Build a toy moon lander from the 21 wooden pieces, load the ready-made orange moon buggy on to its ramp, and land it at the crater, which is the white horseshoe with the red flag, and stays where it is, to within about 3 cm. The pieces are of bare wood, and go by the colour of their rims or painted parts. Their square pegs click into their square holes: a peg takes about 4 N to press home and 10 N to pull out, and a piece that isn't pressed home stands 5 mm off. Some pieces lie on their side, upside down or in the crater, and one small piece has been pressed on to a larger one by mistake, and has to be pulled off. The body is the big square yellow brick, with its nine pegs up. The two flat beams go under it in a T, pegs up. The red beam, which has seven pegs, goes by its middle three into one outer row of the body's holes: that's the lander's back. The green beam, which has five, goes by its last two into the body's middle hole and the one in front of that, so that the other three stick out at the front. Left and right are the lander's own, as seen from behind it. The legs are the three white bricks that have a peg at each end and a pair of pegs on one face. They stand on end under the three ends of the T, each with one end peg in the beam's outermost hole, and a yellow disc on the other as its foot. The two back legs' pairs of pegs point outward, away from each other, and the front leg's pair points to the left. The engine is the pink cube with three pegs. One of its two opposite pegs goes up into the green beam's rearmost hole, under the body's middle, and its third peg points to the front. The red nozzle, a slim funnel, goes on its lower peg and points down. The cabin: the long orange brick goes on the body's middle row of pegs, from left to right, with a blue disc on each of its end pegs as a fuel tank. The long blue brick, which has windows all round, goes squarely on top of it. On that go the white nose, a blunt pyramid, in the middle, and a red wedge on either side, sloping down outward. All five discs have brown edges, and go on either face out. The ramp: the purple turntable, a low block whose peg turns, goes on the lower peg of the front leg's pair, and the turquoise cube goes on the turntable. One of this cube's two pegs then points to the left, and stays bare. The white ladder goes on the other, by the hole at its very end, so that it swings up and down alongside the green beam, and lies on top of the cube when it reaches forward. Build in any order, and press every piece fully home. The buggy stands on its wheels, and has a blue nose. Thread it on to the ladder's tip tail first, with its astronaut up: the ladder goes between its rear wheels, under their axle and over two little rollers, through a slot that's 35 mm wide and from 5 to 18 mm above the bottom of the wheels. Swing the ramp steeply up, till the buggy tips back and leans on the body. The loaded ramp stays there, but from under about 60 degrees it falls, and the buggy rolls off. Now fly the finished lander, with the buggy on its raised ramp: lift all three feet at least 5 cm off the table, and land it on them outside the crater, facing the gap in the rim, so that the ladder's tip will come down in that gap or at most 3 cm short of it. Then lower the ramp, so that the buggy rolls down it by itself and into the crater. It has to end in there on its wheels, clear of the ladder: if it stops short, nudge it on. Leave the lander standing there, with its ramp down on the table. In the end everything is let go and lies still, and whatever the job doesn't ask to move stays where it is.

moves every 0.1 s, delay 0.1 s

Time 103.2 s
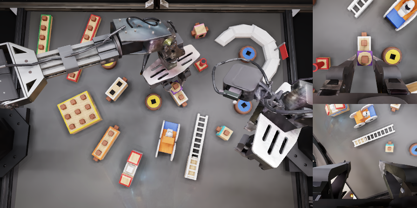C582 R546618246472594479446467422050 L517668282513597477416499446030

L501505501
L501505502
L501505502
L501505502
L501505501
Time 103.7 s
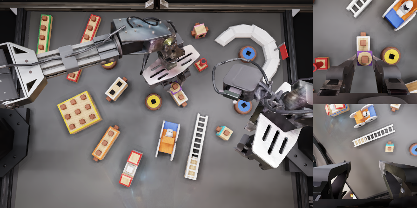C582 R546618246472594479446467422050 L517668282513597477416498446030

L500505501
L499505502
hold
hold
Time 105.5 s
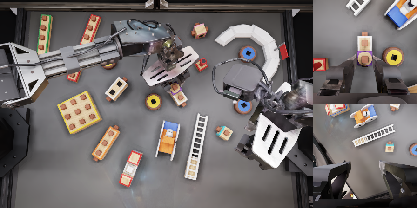C582 R546618246472594479446467422050 L517670282514596477416499445030

L496509500
L496510500
L496510500
L496510500
L495511500
L496510500
L496510501
L495511500
L496510500
L496509500
L496510500
L496509500
L495511500
L496510500
L498505500500500501490
L501499501500500500490
L501499500500500500514
L500500500501500500509
L500500501500500500507
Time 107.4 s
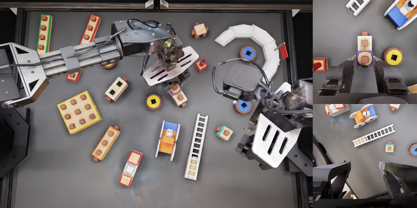C582 R546618246472594479446467422050 L517670282513597478416499445039

hold
hold
hold
R500506502501500497506 L499491502500500500511
R500511503501499494506 L499484503500500499511
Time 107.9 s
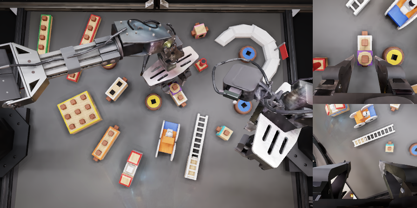C582 R546619247474594480446468422053 L516670282512597477416498446046

R500517504501498491500 L495469505501503498507
R500521505502498490500 L492455507502505497500
R500518505502498491500 L483437507506512494500
R500513504501498493500 L474429504508518492500
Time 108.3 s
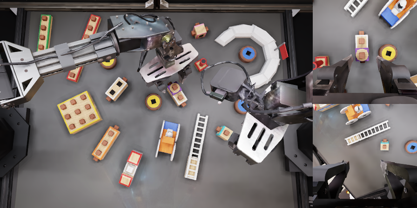C582 R547626249485597481443476421055 L514660283512597478412500452049

R500506501501498497500 L462429499510523492500
L455435496511525492500
L449442493511527493500
R499498499 L446446491512528493500
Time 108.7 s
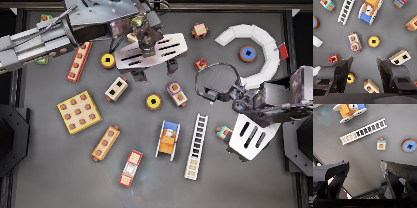C582 R547628249488598481443478421055 L500637281517597485402514483049

L442453490512529494500
R499498500 L439457489513529494500
R499499499 L446468490512525495500
L453477491510520497500
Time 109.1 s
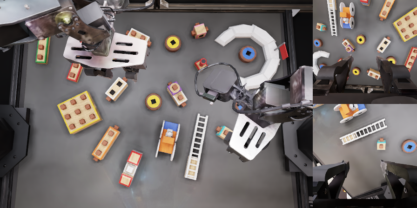C582 R547627249488598482444478420055 L479620277522597494406522524049

L464488494507514499500
L472493496505511499500
L484499498503507500500
L492502501501503501500
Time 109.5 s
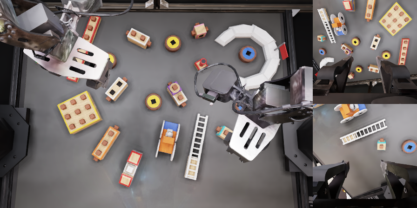C582 R547627249487598482444478420055 L471616275523597497410523537049

L496504502
L497504502
L498504501
L498505502
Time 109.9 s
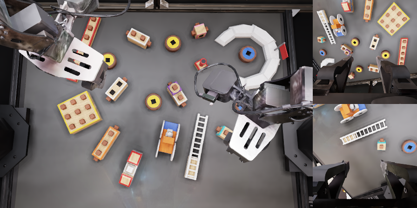C582 R547627249487598482444478420055 L471616275523597497410522537049

L499503502
L500502501
L500502501
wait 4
L501502499
hold
hold
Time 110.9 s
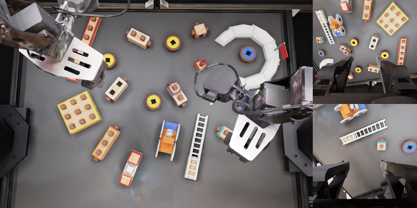C582 R547627249487598482444478420055 L470617275522597496410522537049

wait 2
R501507502500499496500
R502515504501499492500
R504527507502498487500
R506535509502497484500
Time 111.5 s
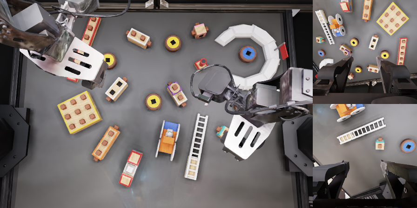C582 R547632250496598483443483419055 L470617275522597496410522537049

R505525506501497488500
R505527505501497489500
R506532506501497488500
R508536507502497487500
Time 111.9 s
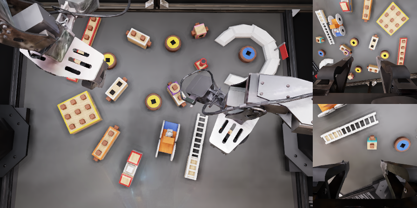C582 R548643253511598485445493417055 L470617275522597496410522537049

R508539504501498490500
R508541501500498494500
R507541500500499496500
R509540498
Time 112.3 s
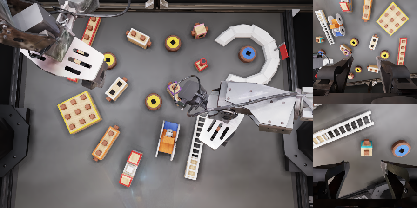C582 R549656254520597486446499416055 L470617275522597497410522537049

R511537497
R510529497
R510524495
R509521495
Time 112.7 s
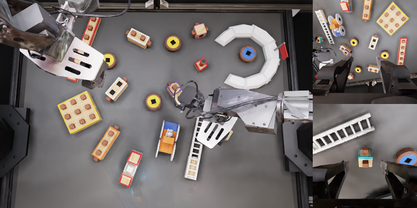C582 R550667254520597487446500416055 L470617275522597497410522537049

R510519495
R508513496
R508511497
R508509496
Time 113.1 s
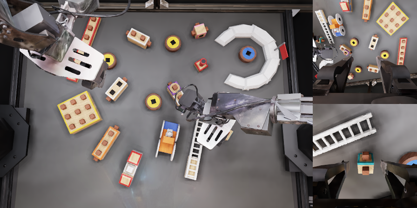C582 R551672253520597487446499416055 L470617275522597497410522537049

R509510496
R509509495
R509509496
R508509497
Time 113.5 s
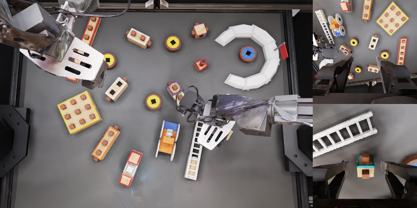C582 R552674252520597487446499416055 L470617275522597497410522537049

R508508497
R507504497
R507502497
R507501498
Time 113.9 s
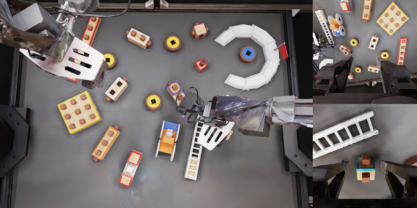C582 R552676252520597487446499416055 L470617275522597497410522537049

R506501497
R507501497
R505501498
R502499499
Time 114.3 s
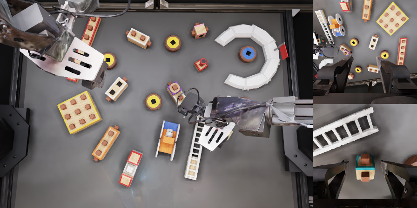C582 R554677252521597486447500416055 L470617275522597497410522537049

hold
hold
hold
R500499500500500500460
R500500500500500500460
